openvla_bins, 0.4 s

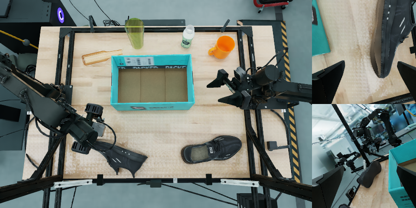R 219 -41 773, -94 26 -20, -32 -66 68, 80. L -228 108 808, 25 32 91, -24 93 -26, 80. Camera 981, 0 -22 -98

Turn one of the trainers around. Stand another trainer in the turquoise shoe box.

128 128 128 128 128 128 255 124 162 139 156 99 155 255
